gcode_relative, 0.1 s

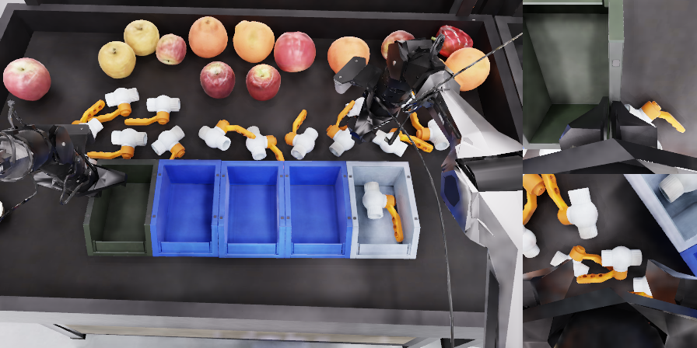R 509 -220 116, 17 3 -99, -73 67 -11, 85. L 377 310 77, 15 -1 -99, 0 100 -1, 2. Camera -3 1 845, 48 0 -88, 0 -100 1

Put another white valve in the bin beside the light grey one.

T1 G91 G1 X3.6 Y6.2 Z-10.2 A-0.4 B0.0 C0.2 S85.5
T2 G91 G1 X0.0 Y0.0 Z0.0 A0.0 B0.0 C0.0 S0.0
